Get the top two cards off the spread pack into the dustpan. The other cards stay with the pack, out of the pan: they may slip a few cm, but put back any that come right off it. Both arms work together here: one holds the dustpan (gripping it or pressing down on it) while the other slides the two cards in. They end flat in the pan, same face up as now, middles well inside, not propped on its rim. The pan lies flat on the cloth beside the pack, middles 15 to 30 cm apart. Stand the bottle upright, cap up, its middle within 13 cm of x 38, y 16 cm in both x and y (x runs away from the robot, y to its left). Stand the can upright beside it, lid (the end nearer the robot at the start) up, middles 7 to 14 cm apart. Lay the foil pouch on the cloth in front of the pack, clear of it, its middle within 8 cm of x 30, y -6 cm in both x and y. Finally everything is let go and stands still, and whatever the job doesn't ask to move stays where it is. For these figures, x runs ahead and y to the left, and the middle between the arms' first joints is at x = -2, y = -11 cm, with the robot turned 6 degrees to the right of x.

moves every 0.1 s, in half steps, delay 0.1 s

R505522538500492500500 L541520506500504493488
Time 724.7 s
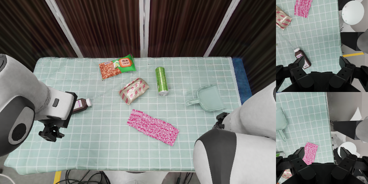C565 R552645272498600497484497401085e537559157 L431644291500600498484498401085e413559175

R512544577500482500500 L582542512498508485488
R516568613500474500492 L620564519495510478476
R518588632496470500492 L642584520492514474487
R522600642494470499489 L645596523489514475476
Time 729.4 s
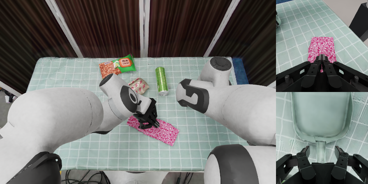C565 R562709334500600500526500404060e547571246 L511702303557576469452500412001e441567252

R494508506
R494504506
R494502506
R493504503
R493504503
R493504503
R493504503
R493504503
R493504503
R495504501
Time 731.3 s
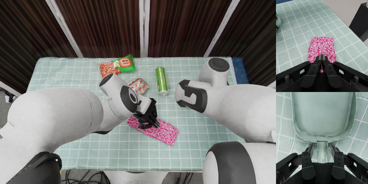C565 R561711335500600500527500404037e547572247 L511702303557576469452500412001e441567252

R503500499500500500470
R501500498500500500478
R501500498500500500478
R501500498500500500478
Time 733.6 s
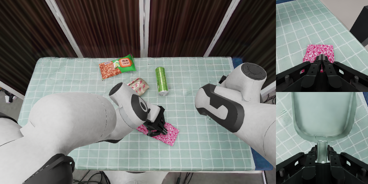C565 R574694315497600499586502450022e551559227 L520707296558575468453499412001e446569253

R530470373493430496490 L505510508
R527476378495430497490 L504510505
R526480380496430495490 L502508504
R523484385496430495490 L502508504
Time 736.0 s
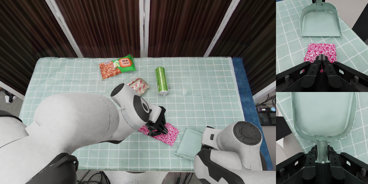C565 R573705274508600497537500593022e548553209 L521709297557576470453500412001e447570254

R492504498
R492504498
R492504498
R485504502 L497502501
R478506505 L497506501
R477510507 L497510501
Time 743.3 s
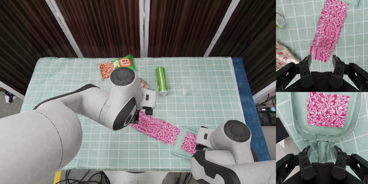C565 R570711274508599494537502593055e549555216 L487688313505600499489500401053e434556233

R515418509506500501500 L339478531500474542520
R510386511506500501500 L341478535502474543511
R496366514507500500513 L342482540501472545521
R482358515509500501513 L345484544500472547512
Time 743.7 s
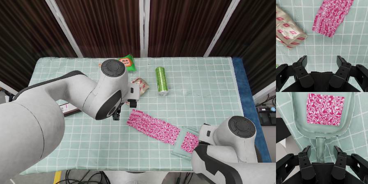C565 R571705275508599493537504593055e547553210 L464687319486599499501499400073e431556234

R469374516509500501530 L344494548498470550511
R463396515508498502518 L346506554496470553500
R474430508507500504516 L351520557494468557500
R486458503507500504500 L358530557492466560500
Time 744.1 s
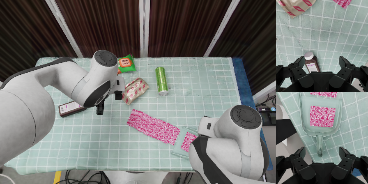C565 R567689278509599494537502593083e542551195 L442686325467594493514498401085e431557238

R498476499506502506500 L379540553492470556500
R501484498504502505500 L396544549493476550500
R502484497504502505500 L424544541496484537500
R504484498504502505500 L443540529501490526500
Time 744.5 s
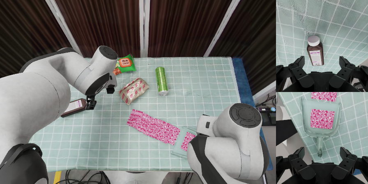C565 R565687279509599495536501593085e541551192 L426692331450585482527496404085e437564250

R503484499504502505500 L461520518502494520500
R503484499504502505500 L471502513505496515500
R503484499504502505500 L478488510506498513500
R503484499504502505500 L480482509505498510500
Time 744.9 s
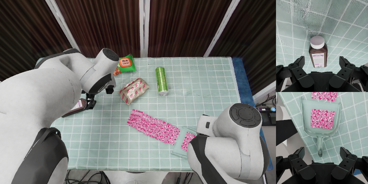C565 R565687279509599495536501593085e541551192 L423698333446582479530496405085e440569256

R503484499504502505500 L480482506505498510500
R504484498505502503500 L481484505505498510500
R505484499 L479484504505498510500
R507486497 L479484504505498510500
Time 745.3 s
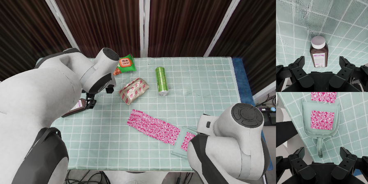C565 R565686279508600496538501593085e541551192 L423698334446582480530496405085e440569256

R508490495 L479484504505498510500
R507494492 L479484504505498510500
R507496492 L479484504505498510500
R507496492 L483486501504498509500
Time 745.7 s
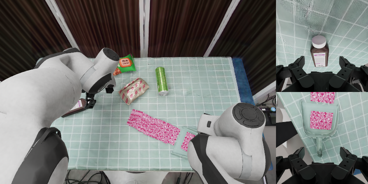C565 R565685279508600496538500593085e541551190 L422698334445581481530497405085e440569256

R507496492 L488488497501498505500
R507496492 L495490497
R507498492 L498490496
R506498494 L498492496
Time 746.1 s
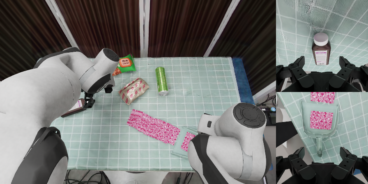C565 R565685279508600496538500593085e541551190 L420697335443580481530499405085e440569256

R501500494 L498492496
R499502495 L498492496
R499502495 L498492496
R499502495 L498492496
R499502495 L499492497
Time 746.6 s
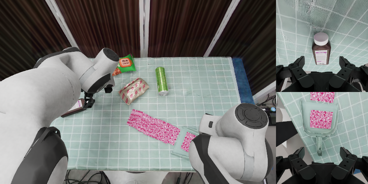C565 R566685279508600497538500593085e541551190 L420697334443580481531499405085e440569256

R499502495 L500494496
R499502495 L502494497
R500502496 L502496497
L502496497
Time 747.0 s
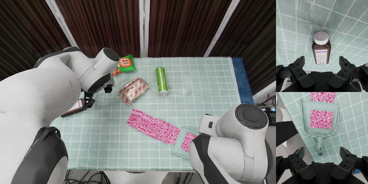C565 R566685279508600497538500593085e541551189 L420697334442579481531499405085e440569256

L502496497
L502496497
L502496497
L502496497
L502496497
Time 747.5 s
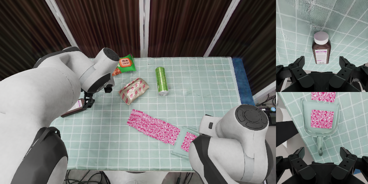C565 R566685278508600497538500593085e540551189 L420697334442579481531499405085e440569256

L502498497
L502500497
L502502497
L500502496
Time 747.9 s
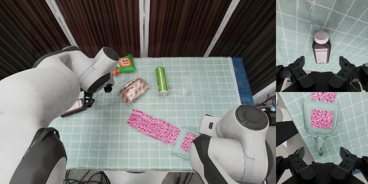C565 R566685278508600497538500593085e540551189 L420696335442579481531499405085e440569256

L500502496
L500502496
L500502496
L480526490500498500500
L462550486
L442574484500494500500
L433592487
L440586494
